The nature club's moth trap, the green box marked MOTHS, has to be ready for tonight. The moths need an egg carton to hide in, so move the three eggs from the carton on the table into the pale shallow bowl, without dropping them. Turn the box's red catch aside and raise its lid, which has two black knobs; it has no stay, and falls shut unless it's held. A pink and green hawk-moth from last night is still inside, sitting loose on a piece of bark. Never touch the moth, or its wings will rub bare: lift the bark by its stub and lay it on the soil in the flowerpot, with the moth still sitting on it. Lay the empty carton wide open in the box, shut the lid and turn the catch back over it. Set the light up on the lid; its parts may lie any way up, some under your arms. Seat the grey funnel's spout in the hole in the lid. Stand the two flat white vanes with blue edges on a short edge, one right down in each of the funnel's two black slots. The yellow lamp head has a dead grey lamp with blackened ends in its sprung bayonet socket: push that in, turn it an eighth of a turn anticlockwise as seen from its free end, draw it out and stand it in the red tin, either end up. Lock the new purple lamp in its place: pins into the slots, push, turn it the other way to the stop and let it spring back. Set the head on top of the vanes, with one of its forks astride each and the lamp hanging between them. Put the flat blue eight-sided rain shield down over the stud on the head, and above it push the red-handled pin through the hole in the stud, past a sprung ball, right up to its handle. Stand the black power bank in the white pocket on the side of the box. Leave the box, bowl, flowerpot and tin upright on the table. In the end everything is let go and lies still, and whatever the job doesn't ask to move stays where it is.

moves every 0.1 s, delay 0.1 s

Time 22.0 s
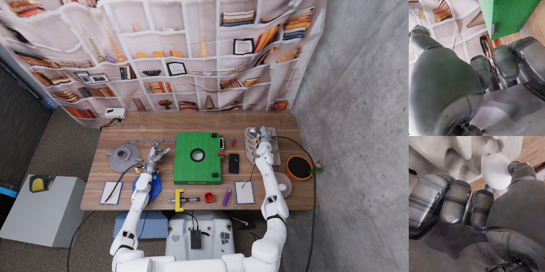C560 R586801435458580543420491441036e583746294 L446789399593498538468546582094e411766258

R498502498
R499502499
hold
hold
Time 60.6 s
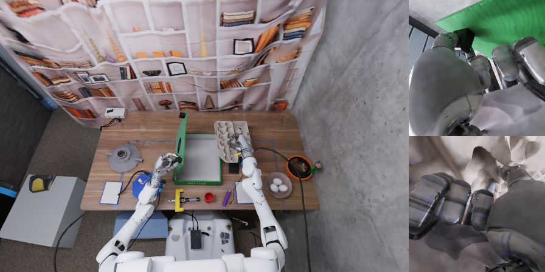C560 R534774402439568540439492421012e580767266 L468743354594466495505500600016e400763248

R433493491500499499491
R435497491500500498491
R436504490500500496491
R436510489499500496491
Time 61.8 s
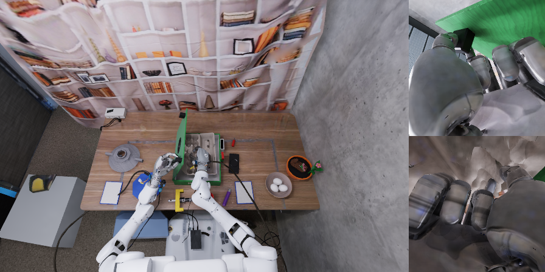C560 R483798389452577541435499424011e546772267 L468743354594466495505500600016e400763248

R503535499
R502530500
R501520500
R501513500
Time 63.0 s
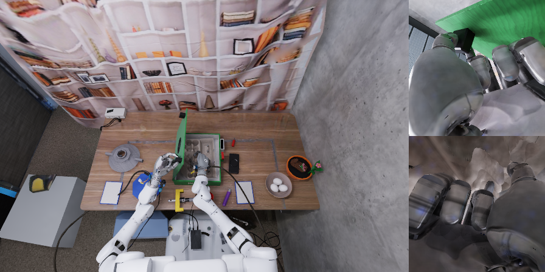C560 R483812388452578540435499424032e545773263 L468743354594466495505500600015e400763248

hold
hold
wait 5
R500490501
R500481501
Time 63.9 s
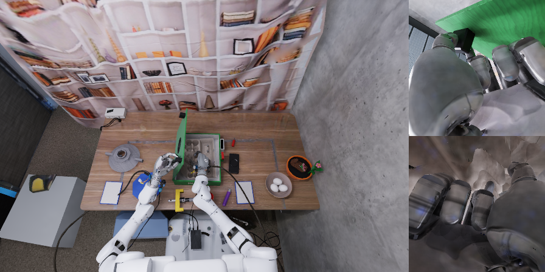C560 R484812388452578539434498425032e545773264 L468743354594466495505500600015e400763248

R498468501502500499500
R498463500502499499500
R502460499506491495500
R509459499511484490500
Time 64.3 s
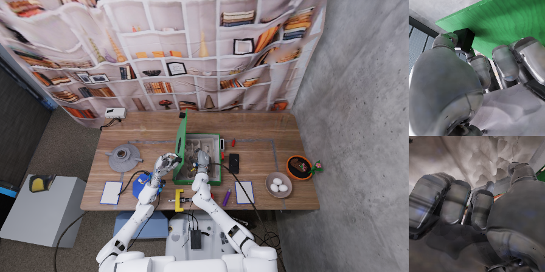C560 R485798389453578540438503422032e552772266 L468743354594466495505500600015e400763248

R521463499512481487500
R525465498511479486500
R533469499511480484500
R536470500511481484500
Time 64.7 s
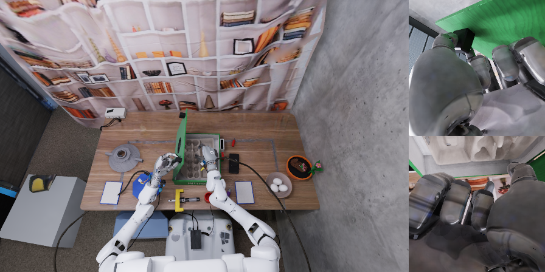C560 R496786388458581540466527410032e577766269 L468743354594466495505500600015e400763248

R538475500510481483500
R538476501510482483500
R537478502510483482500
R536480502510483482500
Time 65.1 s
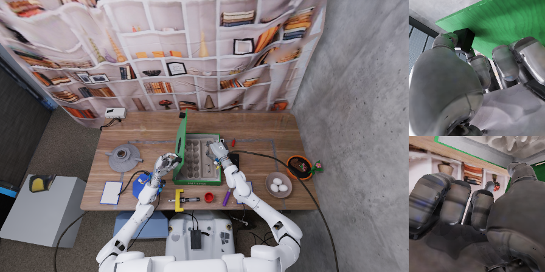C560 R510777388467584542499544410032e599751270 L468743354594466495505500600015e400763248

R534484503510483482500 L511503499501500505490
R533485505510484481500 L522506499501500510490
R530486505510484481500 L532510499501500515490
R527486505510484481500 L537514499501500517490
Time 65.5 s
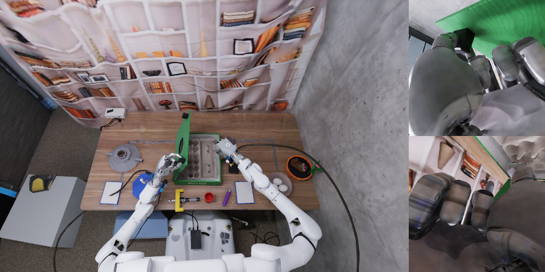C560 R524770389479585549538553424032e611735271 L478746354598482495505499600015e398762248

R524489505510485481500 L538517499500501518490
R520490505510484482500 L537519499500500518490
R516491505510484482500 L536522499500500518490
R514490506511485482500 L534524499500500518490
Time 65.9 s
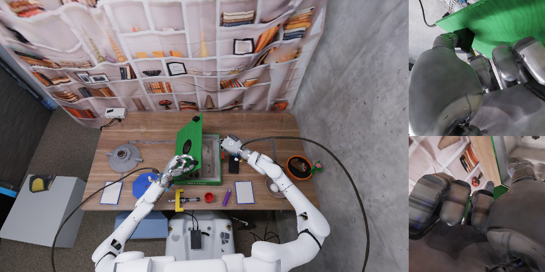C560 R530767391488581557564550442032e613727274 L492753354600506495505500600015e396760249

R509491504509487485500 L532527499500500518490
R507493504507489488500 L531529499500500518490
R503497502504494494500 L529532500500500518490
R499499501 L527533500500500518490
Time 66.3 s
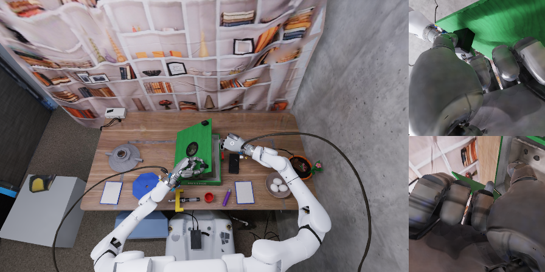C560 R533764392493576565580544459032e613723278 L504764354595532495505500600015e396759252

R499502499 L524535500500499518490
R499502499 L522537500500499518490
R499502500 L520539500500499518490
R499502500 L518540500500500518490
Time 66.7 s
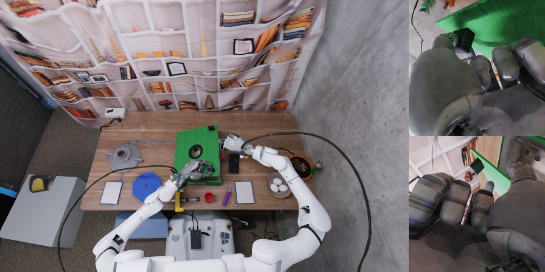C560 R533764392493576565580544459032e613723278 L514779353583556496505501600015e398759256

R499502499 L514541500500500518490
R499502499e498506500 L512542501500499519490
R499502499e498506500 L508535501500499515490
L505526501499499510490
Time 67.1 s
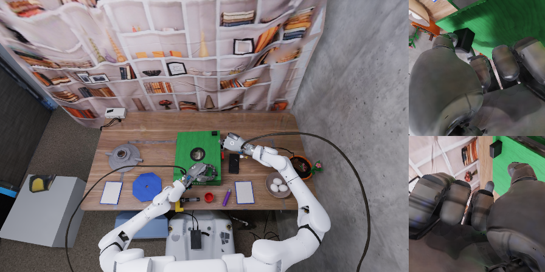C560 R533764392492576565580544459032e612724278 L519794353566575496505502600015e401760260

L503518501499499507490
R500503500 L502512501499499505490
R500502500 L501508501
L501507501500499502490
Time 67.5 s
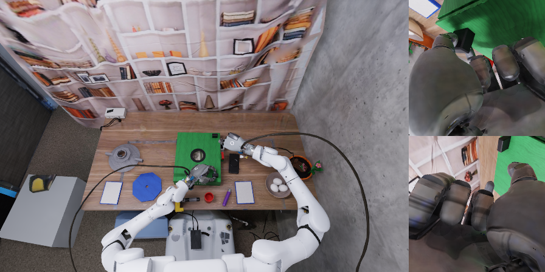C560 R533764392492576565580543459032e612725278 L519799353560580495504503600015e403761262

L501505501
L500503501
L500502501500500500528
L500502501500500500528
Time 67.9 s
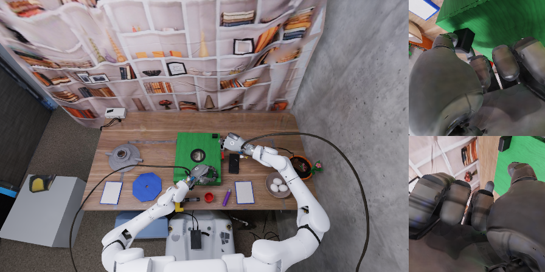C560 R533764392492576565580543459032e612725278 L520800353559580496504502600019e403761262

L500503501500499500518
L498504503
L498504503
L497504503
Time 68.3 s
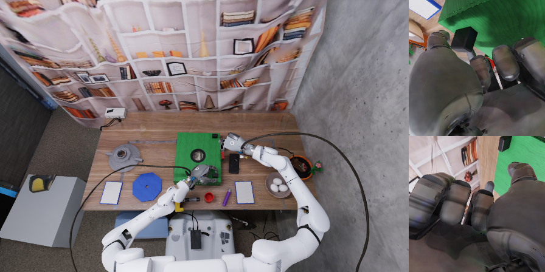C560 R533764392492576565580543459032e612725278 L520799353560580496505502600037e403761262

L497505503
L497505503
L497505503
L497504503
L497504503
L498503502
L498503502
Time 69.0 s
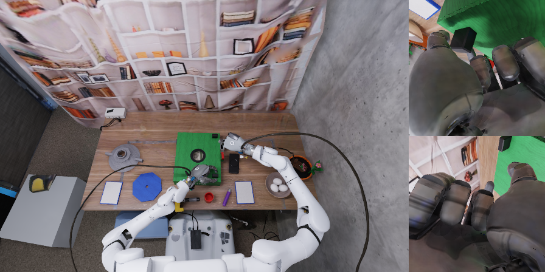C560 R533764392492576565580543459032e612725278 L520799353560580496504502600037e403761262

L498503502
L499502501
hold
hold
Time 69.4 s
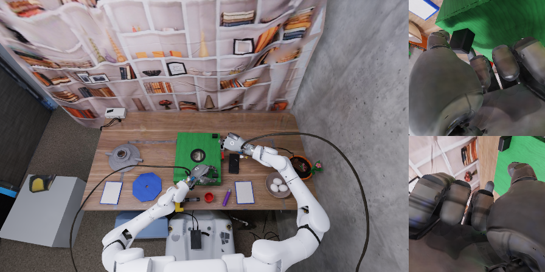C560 R533764392492576565580543459032e611725280 L520800353560580496504502600037e403761262

hold
R498519498502491492500 L499491501
R497537495504482485500 L500480500
R496543494503480483505 L489470504499499502500
R498540495503480483505 L478467507497497503500
R498539496503480483500 L462471514497495505505
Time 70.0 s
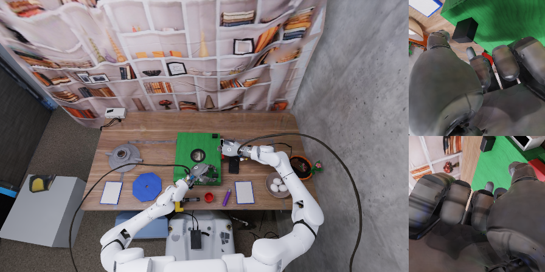C560 R532781390492573568596523486035e607726286 L516792354557582494502506600037e399758262

R499540496503480482500 L453477515497495506505
R498522498501489490500 L446483518497494507509
R498505499499497498500 L445485518498494506507
R501497502 L445489518498495505508
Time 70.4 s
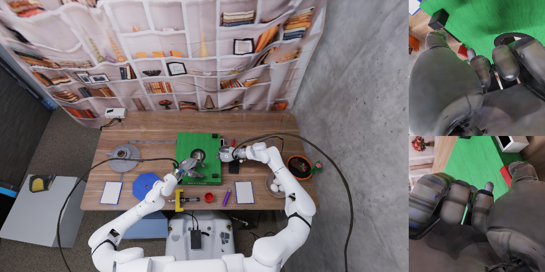C560 R532792388491573568600508504035e602725292 L495786358550586493494512599047e390750261

R500498502 L444493518498495505506
R500498501 L444495518499495505508
L443496518499495505506
L444498517498496505507
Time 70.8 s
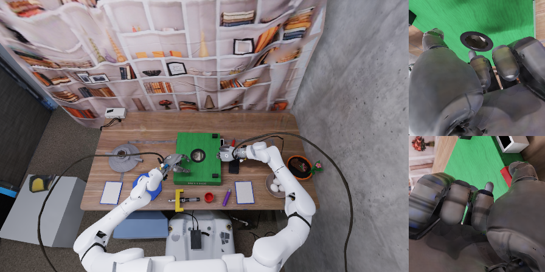C560 R532792388491573568600508504035e602725292 L473784364545589493486514598056e382741258

L443499517499496505506
L443500518499495505508
L443501517499495505506
L444501517499496505507
